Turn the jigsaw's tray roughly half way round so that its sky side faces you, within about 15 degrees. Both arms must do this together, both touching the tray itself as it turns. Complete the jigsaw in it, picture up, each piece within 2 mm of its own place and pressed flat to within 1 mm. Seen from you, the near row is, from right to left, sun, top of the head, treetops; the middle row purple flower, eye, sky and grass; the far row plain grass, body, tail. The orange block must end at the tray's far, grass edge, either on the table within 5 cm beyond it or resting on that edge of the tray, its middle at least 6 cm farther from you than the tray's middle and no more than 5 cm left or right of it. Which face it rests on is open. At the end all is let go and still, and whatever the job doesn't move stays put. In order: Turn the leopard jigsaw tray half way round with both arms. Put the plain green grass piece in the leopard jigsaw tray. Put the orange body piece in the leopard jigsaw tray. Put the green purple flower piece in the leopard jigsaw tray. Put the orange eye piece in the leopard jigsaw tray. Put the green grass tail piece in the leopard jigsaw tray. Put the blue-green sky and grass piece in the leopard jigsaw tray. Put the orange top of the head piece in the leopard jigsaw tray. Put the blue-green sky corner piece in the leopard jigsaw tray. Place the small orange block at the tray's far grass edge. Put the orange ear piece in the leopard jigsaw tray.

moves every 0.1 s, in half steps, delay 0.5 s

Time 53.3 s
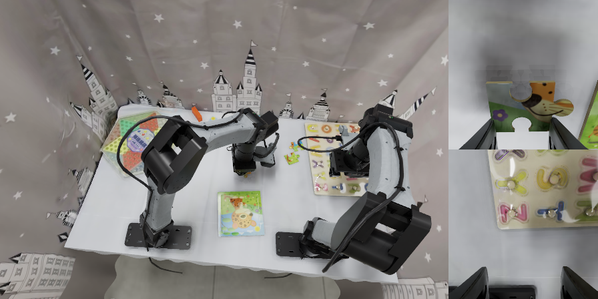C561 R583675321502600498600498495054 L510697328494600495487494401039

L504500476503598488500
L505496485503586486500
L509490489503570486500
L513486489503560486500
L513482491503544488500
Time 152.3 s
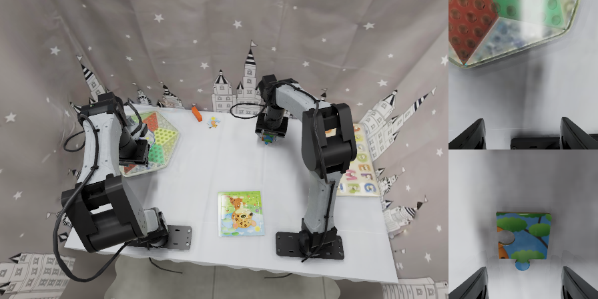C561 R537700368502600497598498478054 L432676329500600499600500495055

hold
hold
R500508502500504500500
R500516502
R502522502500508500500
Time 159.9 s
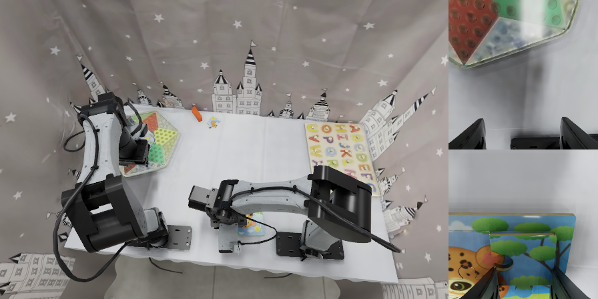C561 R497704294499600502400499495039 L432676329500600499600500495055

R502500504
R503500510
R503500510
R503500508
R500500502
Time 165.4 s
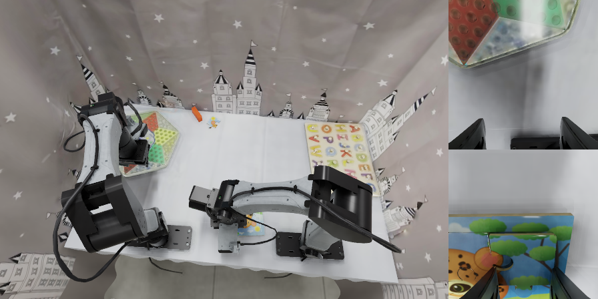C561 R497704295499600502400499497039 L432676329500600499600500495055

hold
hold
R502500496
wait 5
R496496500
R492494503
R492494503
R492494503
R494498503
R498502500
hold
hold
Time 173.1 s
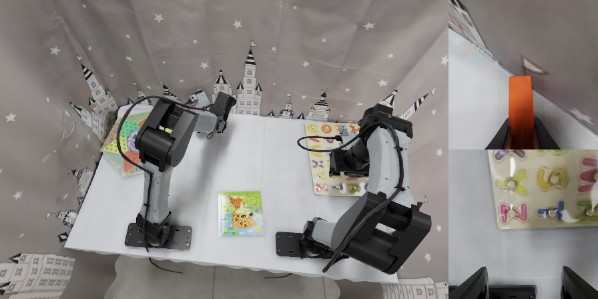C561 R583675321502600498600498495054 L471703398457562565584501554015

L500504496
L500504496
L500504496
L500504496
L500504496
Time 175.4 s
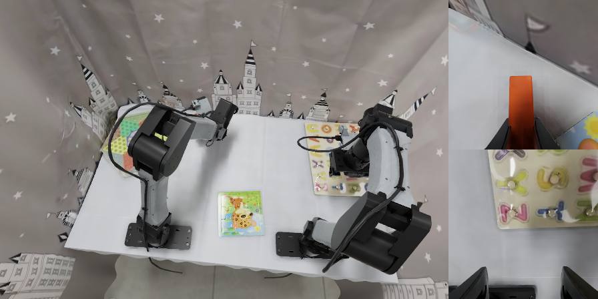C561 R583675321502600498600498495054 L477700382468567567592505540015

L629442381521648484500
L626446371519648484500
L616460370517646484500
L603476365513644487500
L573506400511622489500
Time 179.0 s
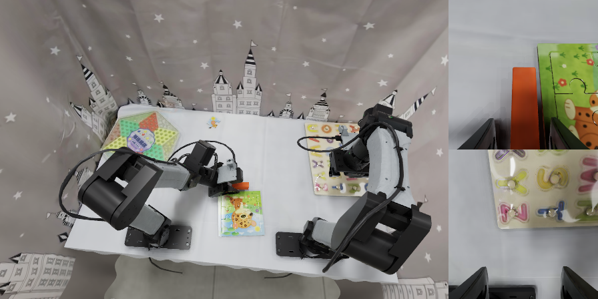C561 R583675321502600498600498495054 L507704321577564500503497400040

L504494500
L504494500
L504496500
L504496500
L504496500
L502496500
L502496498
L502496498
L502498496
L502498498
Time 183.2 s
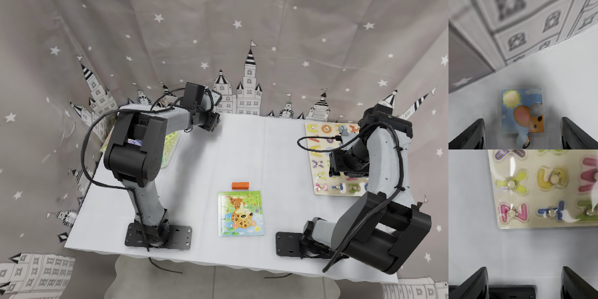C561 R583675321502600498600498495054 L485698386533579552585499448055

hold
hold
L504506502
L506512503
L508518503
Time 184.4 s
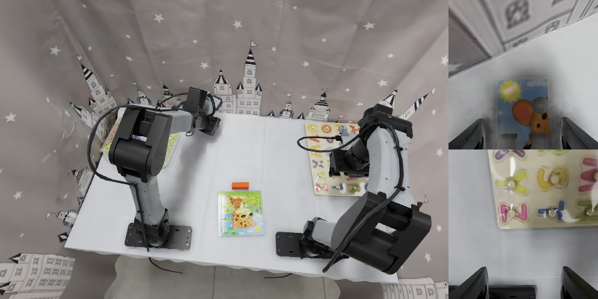C561 R583675321502600498600498495054 L486704386530581550586499449055

L500506500
L500506500
L498504500
L498504500
L498504498
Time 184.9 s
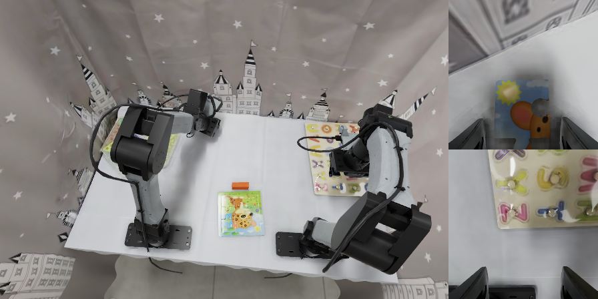C561 R583675321502600498600498495054 L486705386530580551586500449055

L498504498
L498504498
L498504498
L498504498
L498504498
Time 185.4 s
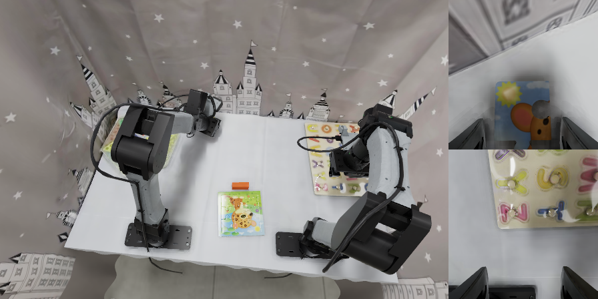C561 R583675321502600498600498495054 L486705387530580552586500449055

L498504498
L498504498
L498504498
L500504496
L500504496
L500504496
L498504498
L498504498
L500504496
L500504496
L500504496
L500504498
L500504498
L498504498
L498504498
L500504498498502500481
L500504496498502500481
L502502496498502500490
L501502494
L501502494
L501502494
L498496482
L497490468
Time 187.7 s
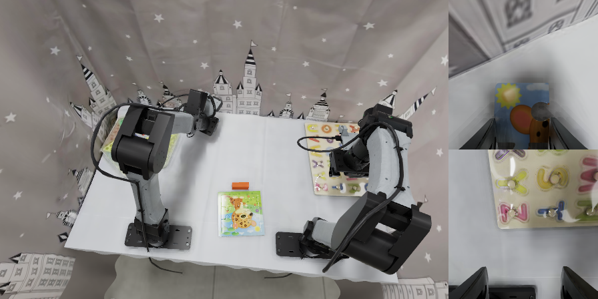C561 R583675321502600498600498495054 L486705387530580552586500450039

L493490444
L490490423
L495492426
L499492444
L499492468
L498492480
L499492486500498500517
L499492488500498500517
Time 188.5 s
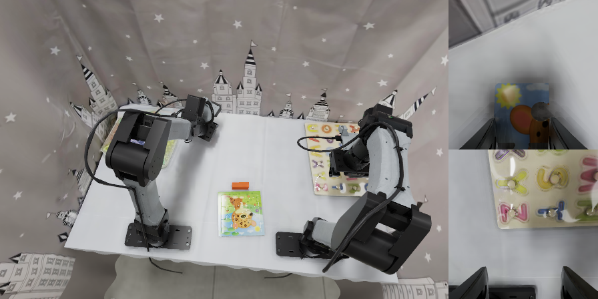C561 R583675321502600498600498495054 L484705378531580551586500449039

L497492490500498500510
L493492493
L493492493
L493492493
L493482493491496507500
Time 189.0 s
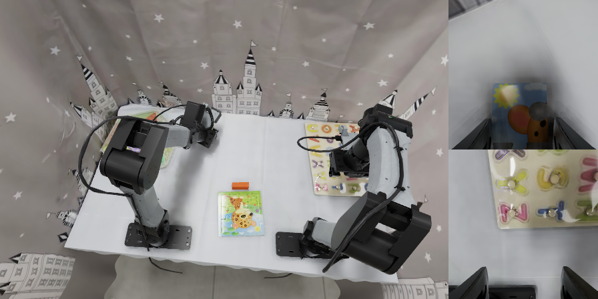C561 R583675321502600498600498495054 L485705374532580550585499447055

L493472493479496512500
L494468497458496526500
L496466502445498535500
L501468508444498540500
L493480491442498540500
L484490475447498535500
L481490474457498530500
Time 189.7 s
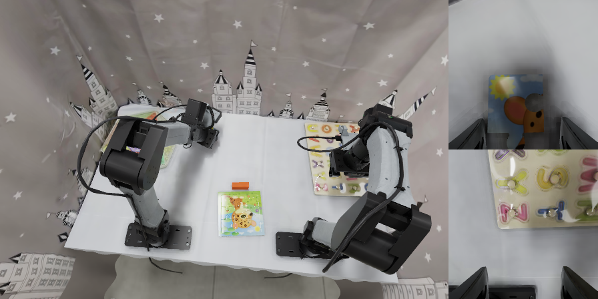C561 R583675321502600498600498495054 L484704372527587540586498448055

L484488481470498523500
L491484491482498518500
L498484500493500511500
L501484508501500506500
L503482514504500504500
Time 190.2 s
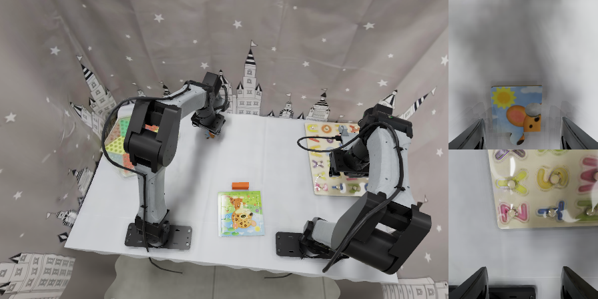C561 R583675321502600498600498495054 L485702375508599507586497449055

L506482520508500501500
L508482523510500501500
L508486521510500499500
L506490516508500499500
L503494512506500499500
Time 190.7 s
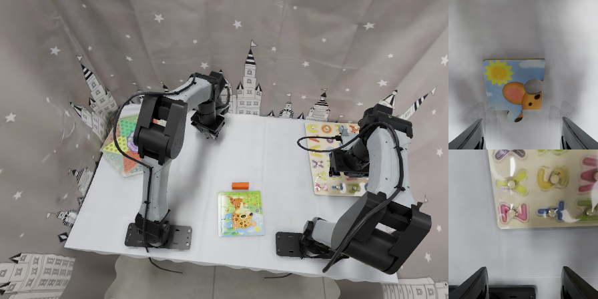C561 R583675321502600498600498495054 L483702370500600494586497449055

L503496510
L503496508
L503496506
L502496504
L502496502
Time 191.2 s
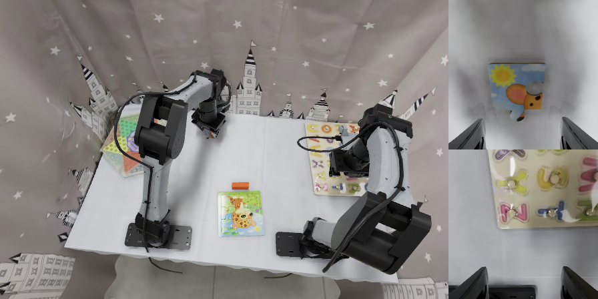C561 R583675321502600498600498495054 L483700372499600496586499449055

hold
hold
hold
hold
hold
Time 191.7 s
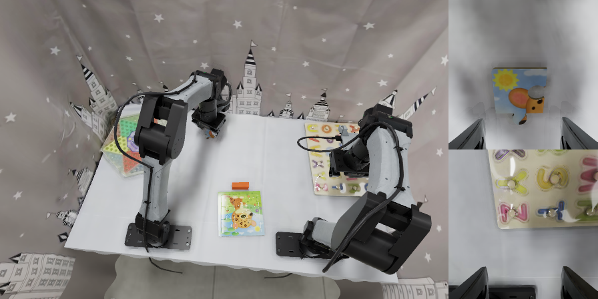C561 R583675321502600498600498495054 L484700373500600498586499449055

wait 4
L498506500
L496514502500502500500
L496522502
L494530501500504500500
L492534497
L491536493496504502500
L491532493496504502500
L491530493494504503500
L489532491494504503500
L489532489492504503500
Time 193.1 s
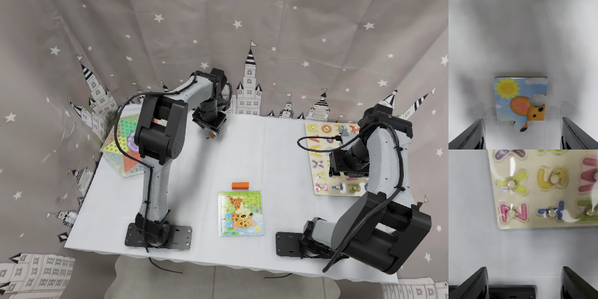C561 R583675321502600498600498495054 L484702375501600501586500449055

L489530489492502503500
L491530489492502503500
L491530487492502503500
L491530487492502503500
L489528487492502503500
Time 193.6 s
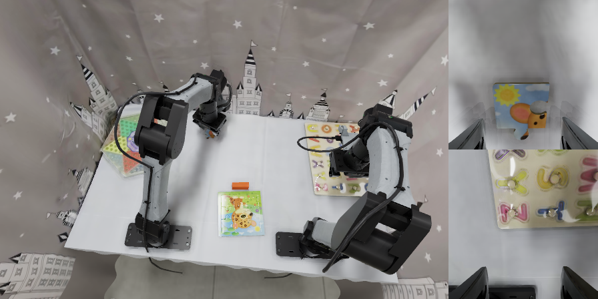C561 R583675321502600498600498495054 L484703375501600502586500448055

L491526489492502503500
L495520492494502503500
L495514494
L498506498
L498504498
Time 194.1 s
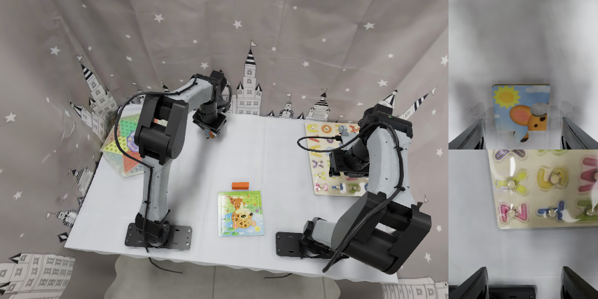C561 R583675321502600498600498495054 L484704375501600501586500448055

L498504498
L498504498
L498504498
L498504498
L498504498
L498504498
L498504498498500500480
L498504498498500500480
L498502498498500500490
L500502496
L500502496
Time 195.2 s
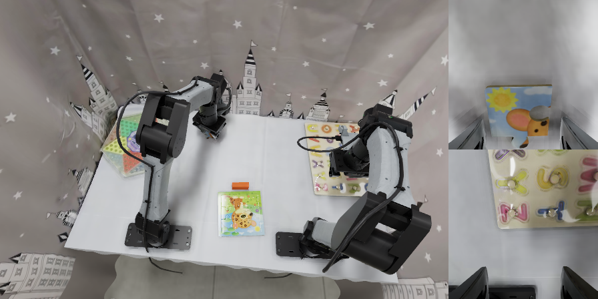C561 R583675321502600498600498495054 L484706374500600499585500447055

L500502498
L500486496498502500500
L501470494498506500500
L513442471498540500500
L525414447498572500500
L556412398502604498500
L586416357506626495500
L604430329507636493500
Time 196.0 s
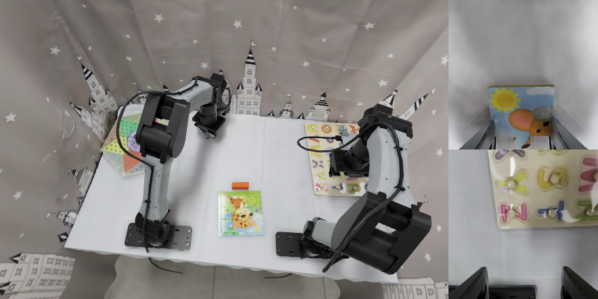C561 R583675321502600498600498495054 L483706374500600499584500446039

L608448333507636491500
L605460341507632491500
L606466347507628487500
L608464347509628485500
L609464345506626483500
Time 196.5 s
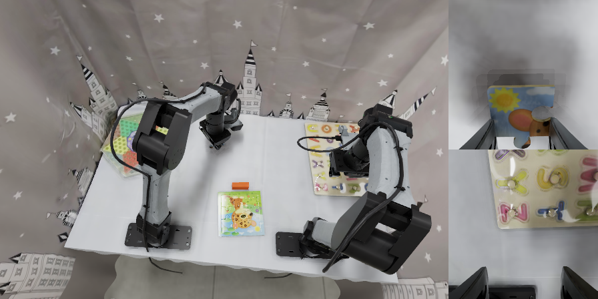C561 R583675321502600498600498495054 L492699351496600494540496408039

L600468352504622483500
L593472362503618486500
L561482404501608486500
L540494438501602486500
L517504468501588490500
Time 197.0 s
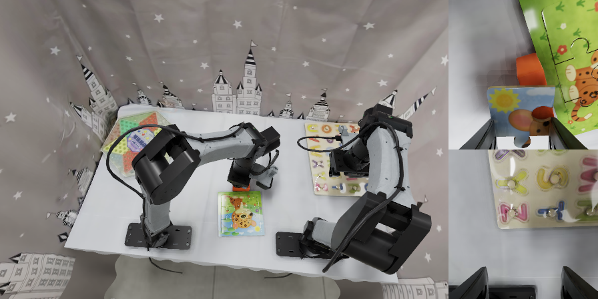C561 R583675321502600498600498495054 L509698316493600496455493411039

L504510480499578492500
L506504483499564490500
L509500485499556490500
L513492487501542490500
L515488487501532490500
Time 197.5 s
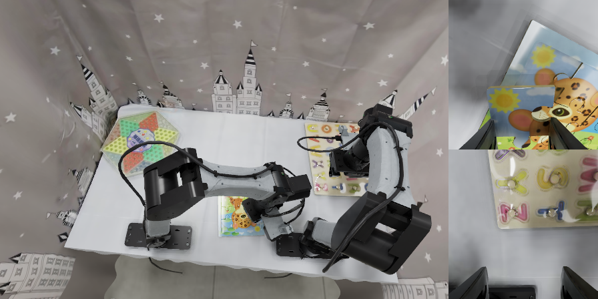C561 R583675321502600498600498495054 L517699299494600499408494460039

L515484488501522490500
L513482493501514490500
L511482493499510492500
L511480493499506492500
L511478493499504492500
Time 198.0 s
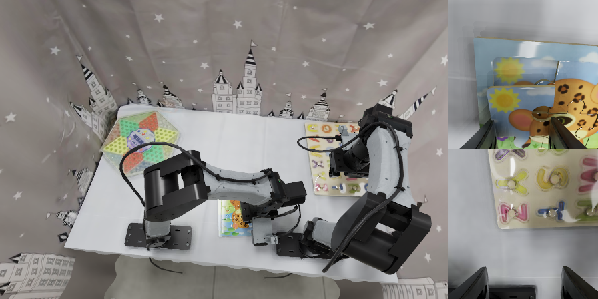C561 R583675321502600498600498495054 L516703298494600499401494490039

L511480493499502492500
L512480495499502492500
L510482497499500492500
L508486499
L506492497
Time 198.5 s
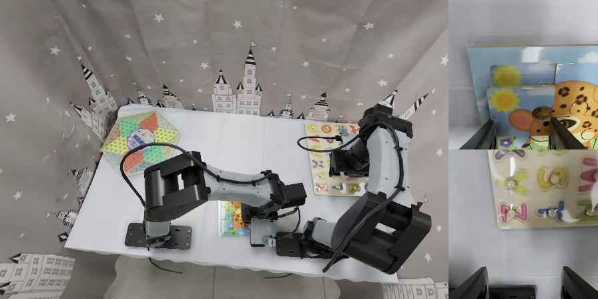C561 R583675321502600498600498495054 L516704297495600499400495496039

L504498498
hold
hold
hold
hold
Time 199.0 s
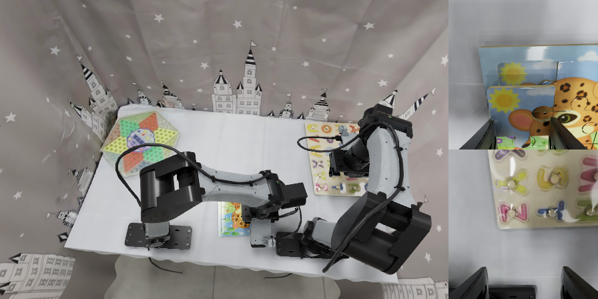C561 R583675321502600498600498495054 L517702297498600500400498497039

hold
hold
hold
L498506498
L495510494
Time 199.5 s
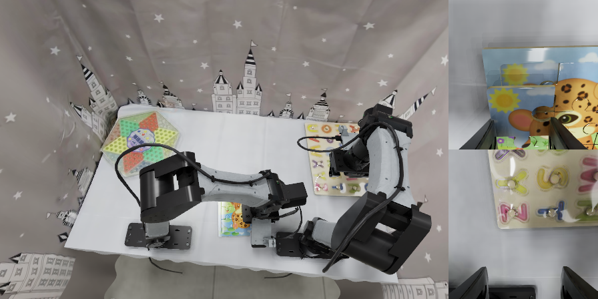C561 R583675321502600498600498495054 L518701297498600499400498497039

L495514490
L491518489500498502500
L485520489
L483520490
L485516493
L487512495
L490510497
L488510497
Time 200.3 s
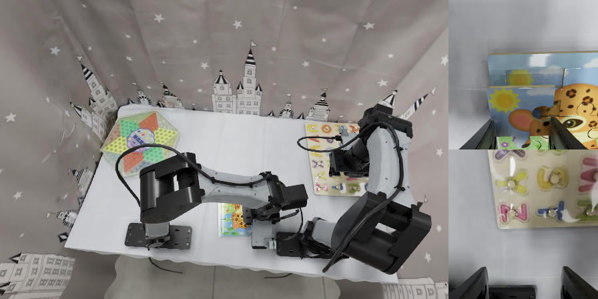C561 R583675321502600498600498495054 L518702296499600499400499497039

L488510497
L488510497
L490506497
L496502498
hold
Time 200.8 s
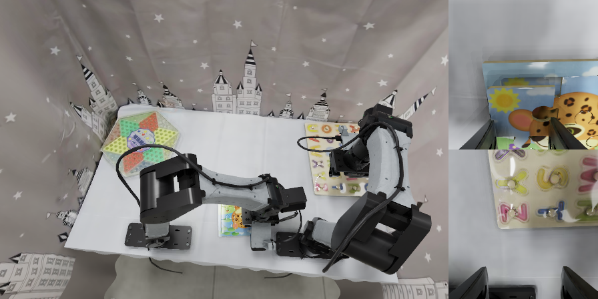C561 R583675321502600498600498495054 L518703295499600499400499497039

hold
hold
L499500506
L497500510
L497500510
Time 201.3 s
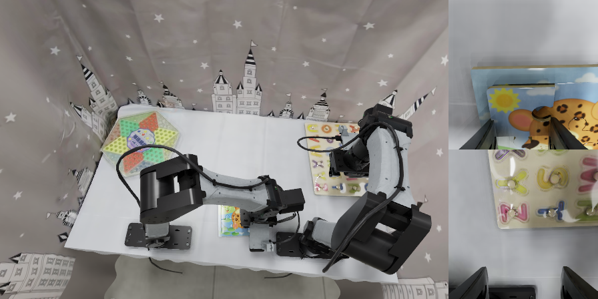C561 R583675321502600498600498495054 L516704294498600499400498496039

L497500508
L498500502
L500500500
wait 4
L505498508
L507494511
L507494511
L509494509
L507496507
L502500500
L498502496
L498504496
L496504498
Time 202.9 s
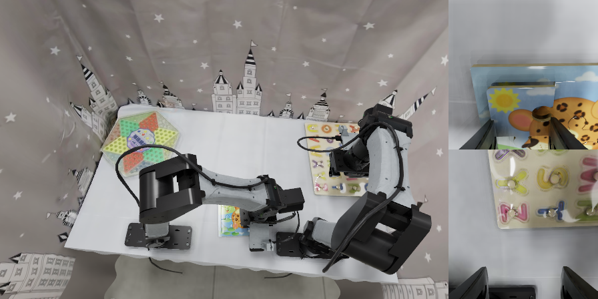C561 R583675321502600498600498495054 L516704295499600499400498495039

L496504498
L498502498
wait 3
L498500498
hold
hold
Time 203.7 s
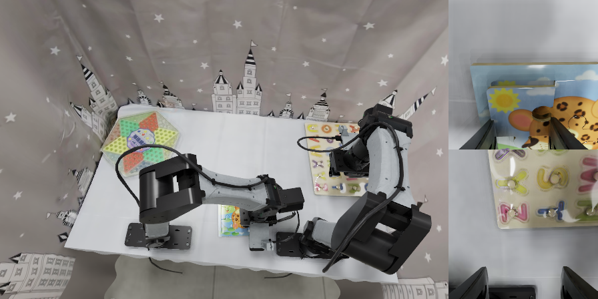C561 R583675321502600498600498495054 L516704295498600499400498496039

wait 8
L500500500502500500517
L500500500500500500517
L500500500500500500510
hold
hold
hold
L500486502
L500470502
L496428504498490500500
